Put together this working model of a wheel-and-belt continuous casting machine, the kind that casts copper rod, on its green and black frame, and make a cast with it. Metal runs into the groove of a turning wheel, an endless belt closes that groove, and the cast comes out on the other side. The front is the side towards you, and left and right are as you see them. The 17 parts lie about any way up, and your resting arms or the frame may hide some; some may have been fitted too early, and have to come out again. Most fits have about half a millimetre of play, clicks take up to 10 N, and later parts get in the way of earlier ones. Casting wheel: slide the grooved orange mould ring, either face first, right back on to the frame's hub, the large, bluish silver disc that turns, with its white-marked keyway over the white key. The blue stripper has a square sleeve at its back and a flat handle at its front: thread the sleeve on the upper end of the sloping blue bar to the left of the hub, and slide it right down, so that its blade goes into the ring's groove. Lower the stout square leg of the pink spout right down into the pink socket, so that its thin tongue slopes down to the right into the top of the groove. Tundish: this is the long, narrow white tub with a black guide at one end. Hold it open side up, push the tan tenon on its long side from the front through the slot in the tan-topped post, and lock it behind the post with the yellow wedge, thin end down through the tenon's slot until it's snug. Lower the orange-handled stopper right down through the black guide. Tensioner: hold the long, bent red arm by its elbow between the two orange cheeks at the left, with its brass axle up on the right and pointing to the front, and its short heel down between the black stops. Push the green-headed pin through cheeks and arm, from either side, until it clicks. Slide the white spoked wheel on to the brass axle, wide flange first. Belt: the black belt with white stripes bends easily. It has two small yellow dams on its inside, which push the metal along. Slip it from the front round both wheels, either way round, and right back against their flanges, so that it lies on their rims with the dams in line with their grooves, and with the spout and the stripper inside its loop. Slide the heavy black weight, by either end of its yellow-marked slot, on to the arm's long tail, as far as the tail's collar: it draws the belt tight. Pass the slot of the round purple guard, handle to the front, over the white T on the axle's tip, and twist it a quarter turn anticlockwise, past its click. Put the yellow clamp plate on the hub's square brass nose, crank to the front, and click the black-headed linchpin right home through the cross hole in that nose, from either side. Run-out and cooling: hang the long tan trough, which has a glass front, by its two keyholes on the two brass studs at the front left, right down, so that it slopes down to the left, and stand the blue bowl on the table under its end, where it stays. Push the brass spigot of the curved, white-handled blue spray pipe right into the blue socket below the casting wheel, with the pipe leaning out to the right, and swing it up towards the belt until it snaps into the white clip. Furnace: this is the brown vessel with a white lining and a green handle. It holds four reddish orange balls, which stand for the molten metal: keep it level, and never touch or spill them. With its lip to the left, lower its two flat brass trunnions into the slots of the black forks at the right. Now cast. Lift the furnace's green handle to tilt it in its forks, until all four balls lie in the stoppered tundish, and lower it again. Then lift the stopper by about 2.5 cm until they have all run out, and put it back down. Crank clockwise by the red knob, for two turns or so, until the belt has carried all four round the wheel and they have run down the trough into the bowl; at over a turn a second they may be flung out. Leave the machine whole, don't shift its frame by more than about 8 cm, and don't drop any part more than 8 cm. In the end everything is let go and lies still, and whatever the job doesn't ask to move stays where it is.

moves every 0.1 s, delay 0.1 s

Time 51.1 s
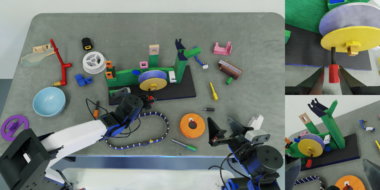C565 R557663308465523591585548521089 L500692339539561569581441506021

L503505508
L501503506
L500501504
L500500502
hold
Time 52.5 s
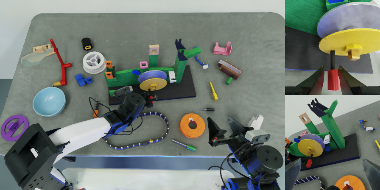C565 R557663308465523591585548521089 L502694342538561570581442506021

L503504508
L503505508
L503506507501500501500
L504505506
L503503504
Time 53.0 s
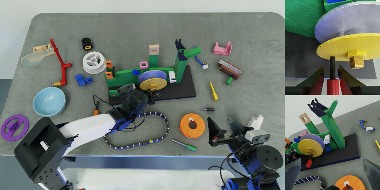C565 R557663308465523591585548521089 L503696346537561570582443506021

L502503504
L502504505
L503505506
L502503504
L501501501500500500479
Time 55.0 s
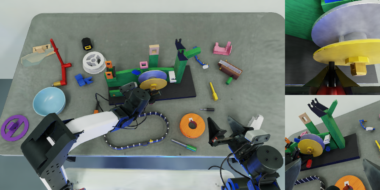C565 R557663308465523591585548521089 L505698348537560571581442507009

L501502489
L501502487
L500500500500500500492
L500500500
hold
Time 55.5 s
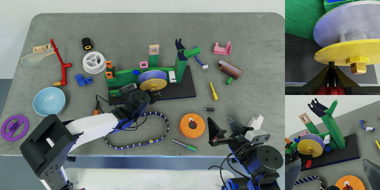C565 R557663308465523591585548521089 L504697348536559572581442508009

hold
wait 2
L500501498499501500492
L500500498498501500492
L500501498497502500492
L500501498497502501492
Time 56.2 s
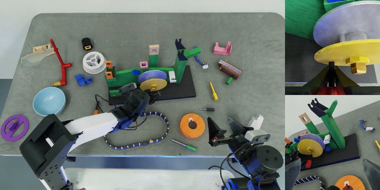C565 R557663308465523591585548521089 L504697347537560571581441508009

L500500498
L500501498498501501492
L500501498497501500492
L500500498
hold
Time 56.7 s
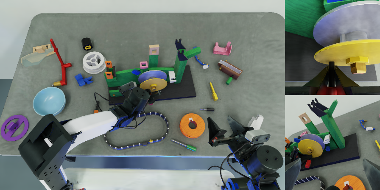C565 R557663308465523591585548521089 L504697347538562568581442509009

L500501497
L500501496
L501501494
L501501493
L501501491
L501501490
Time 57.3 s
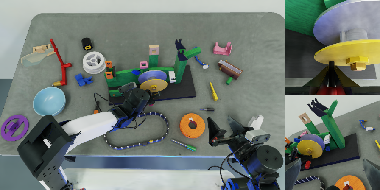C565 R557663308465523591585548521089 L504697346538563568581442509009

L501500493
L501500493
L501501492
L501500492
L501500492
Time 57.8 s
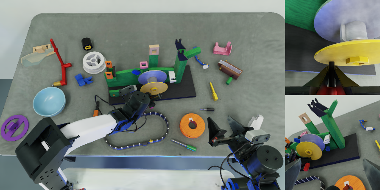C565 R557663308465523591585548521089 L505697343538563568581442509009

L501500491
L500498494
L500496496
L500494496502498499492
L500494498502498499492
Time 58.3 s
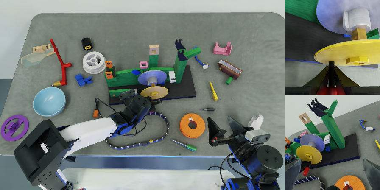C565 R557663308465523591585548521089 L505699338538565566582443509009

L500493501503498499492
L499494503503498499492
L500494503502498499492
L500493503502499499492
L500493503502499499492
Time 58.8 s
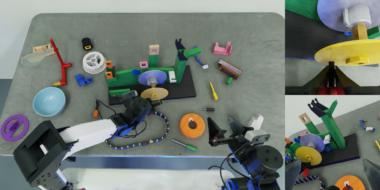C565 R557663308465523591585548521089 L505699338538565566582443509009

L501493503503499499492
L501493503503499498492
L501493504503499498492
L500493503502499499492
L500493503
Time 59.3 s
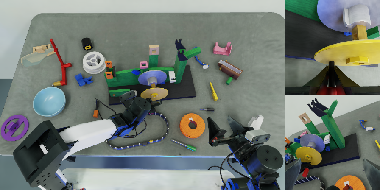C565 R557663308465523591585548521089 L505699338538565566582443509009

L500494503
L501493504503499499492
L501493504503499498492
L501493504503499498492
L501493503
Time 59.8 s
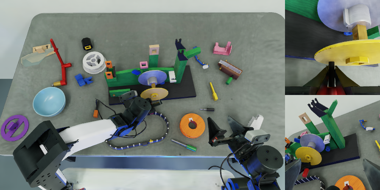C565 R557663308465523591585548521089 L505699338538564566582443509009

L500494503
L500494503
L500494503
L500494503
L500494503
L501494503
L500494503
L500496502
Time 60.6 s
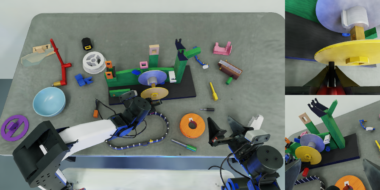C565 R557663308465523591585548521089 L505698338539564567581442508009

L499497502
L499497502
L500497502
L497497497500499501492
L495497493499499502492
L482495491495499505492
L471495491490500508492
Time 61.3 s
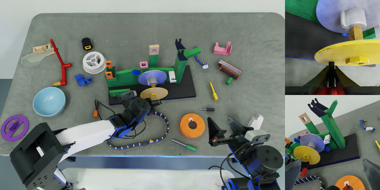C565 R557663308465523591585548521089 L503697336537566566582444509009

L463494490487500509492
L463494489487501509492
L466494488487501508492
L467493486487501506492
L466493483487500505492
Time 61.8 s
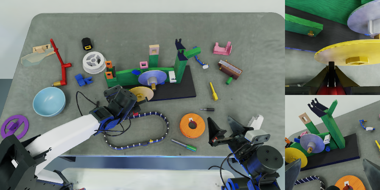C565 R557663308465523591585548521089 L486693332528581552588457519009

L465492481487500505492
L478495487491501504492
L477500487491499503492
L471503487489497502492
L464503486487496503492
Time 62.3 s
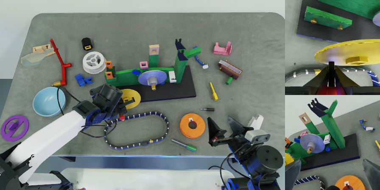C565 R557663308465523591585548521089 L472691326522590538590466528009

L464507483485495503492
L465508483485494502492
L470508485487495501492
L470507483487494499492
L469507480486493498492
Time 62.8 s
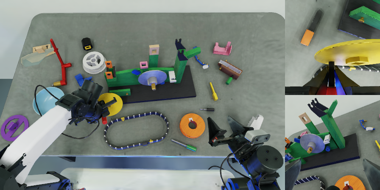C565 R557663308465523591585548521089 L456695321517596520587476543009

L475506481487494499492
L477505478487493498492
L475505474485491496492
L481503479488493497492
L485501477488493496492
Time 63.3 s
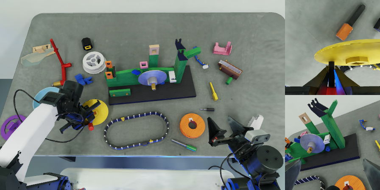C565 R557663308465523591585548521089 L443697312518598503579484559009

L484500473486491493492
L481498468483488492492
L485496466483488491492
L490493468485488489492
L492492469485487488492
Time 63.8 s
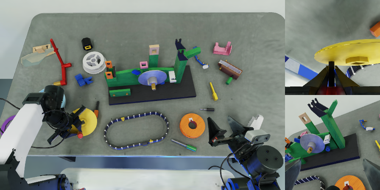C565 R557663308465523591585548521089 L435697301530594487565489576009

L496489471486487487492
L499488472487486487492
L502487475488486486492
L504486478489486486492
L503491488489486485492
